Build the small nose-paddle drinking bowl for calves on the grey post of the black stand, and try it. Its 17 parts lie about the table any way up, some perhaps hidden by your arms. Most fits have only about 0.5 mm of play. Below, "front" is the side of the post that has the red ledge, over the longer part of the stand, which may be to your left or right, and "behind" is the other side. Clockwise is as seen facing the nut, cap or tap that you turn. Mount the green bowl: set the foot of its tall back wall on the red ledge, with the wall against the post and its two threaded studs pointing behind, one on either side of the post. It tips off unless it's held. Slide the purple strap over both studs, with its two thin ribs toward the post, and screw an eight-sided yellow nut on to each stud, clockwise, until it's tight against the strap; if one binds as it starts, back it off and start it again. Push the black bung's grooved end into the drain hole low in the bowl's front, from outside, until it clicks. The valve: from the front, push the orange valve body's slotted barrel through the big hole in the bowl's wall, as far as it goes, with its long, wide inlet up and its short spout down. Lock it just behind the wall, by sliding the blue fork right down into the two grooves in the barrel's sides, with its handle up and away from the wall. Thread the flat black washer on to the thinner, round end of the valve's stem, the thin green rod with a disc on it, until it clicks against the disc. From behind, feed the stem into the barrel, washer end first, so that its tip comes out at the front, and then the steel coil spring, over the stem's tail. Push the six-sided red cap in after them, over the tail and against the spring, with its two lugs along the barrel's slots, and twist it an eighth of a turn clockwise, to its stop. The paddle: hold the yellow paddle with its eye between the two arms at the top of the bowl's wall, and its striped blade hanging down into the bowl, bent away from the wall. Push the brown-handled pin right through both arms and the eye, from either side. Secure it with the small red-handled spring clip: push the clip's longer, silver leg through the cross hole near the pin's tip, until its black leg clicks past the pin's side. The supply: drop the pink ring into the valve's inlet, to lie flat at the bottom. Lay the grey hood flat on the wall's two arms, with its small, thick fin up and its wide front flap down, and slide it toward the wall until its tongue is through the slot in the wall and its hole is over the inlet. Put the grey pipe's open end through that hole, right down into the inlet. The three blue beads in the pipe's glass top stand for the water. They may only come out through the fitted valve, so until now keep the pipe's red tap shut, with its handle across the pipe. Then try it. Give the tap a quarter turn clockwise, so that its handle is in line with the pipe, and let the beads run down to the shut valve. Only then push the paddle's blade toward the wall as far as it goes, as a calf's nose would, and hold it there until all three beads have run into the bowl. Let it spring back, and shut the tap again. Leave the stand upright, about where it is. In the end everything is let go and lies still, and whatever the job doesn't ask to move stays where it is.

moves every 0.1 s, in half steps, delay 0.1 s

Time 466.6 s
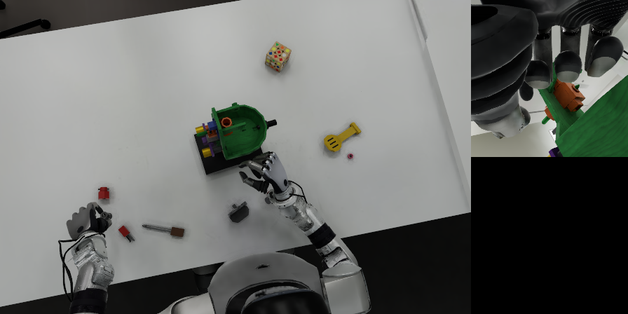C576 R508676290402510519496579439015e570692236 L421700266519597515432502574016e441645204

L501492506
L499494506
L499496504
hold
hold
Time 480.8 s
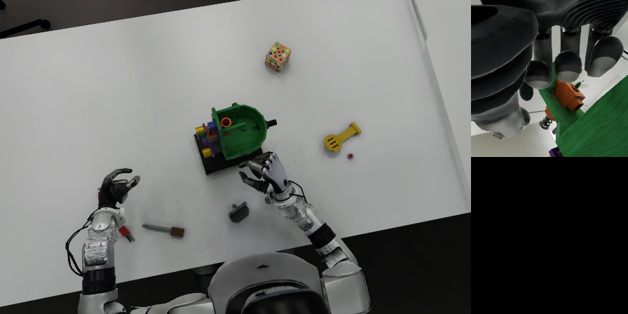C576 R508676290402510519496579439016e570692236 L439691290570531565430551551033e441662212

L418530471470474511500
L413536464465472512500
L420528469471474513500
L417532463469474515500
L410534457467472514500
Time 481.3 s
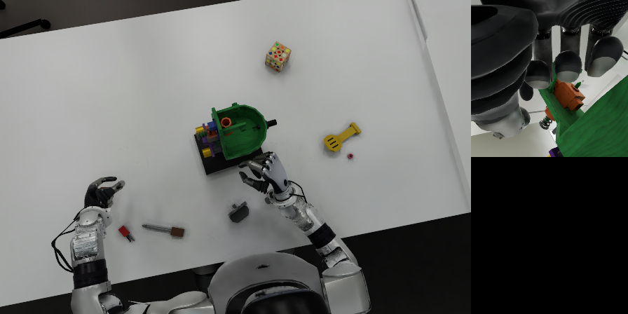C576 R508676290402510519496579439016e570692236 L428696287561545565424556532033e440659216

L418526461471474513500
L418528457469474515500
L421528455469474515500
L419528455471474515500
L438524458478478510500
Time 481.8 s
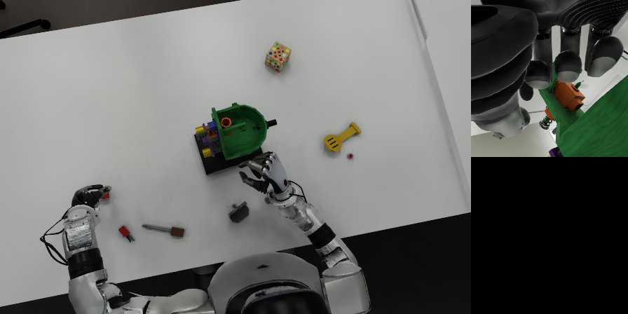C576 R508676290402510519496579439016e570692236 L417701283552559562419557514033e440657222

L444520459480480511500
L448516462482482511500
L448514464482482511500
L451514465484484509500
L453512465484484509500
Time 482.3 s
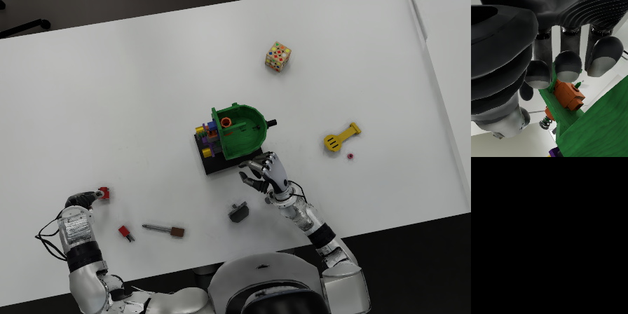C576 R508676290402510519496579439016e570692236 L411705280547567558417556503033e441657225

L455512466486484510500
L457510468486486510500
L459510466486486510500
L459506468488486510500
L465504469490488508500
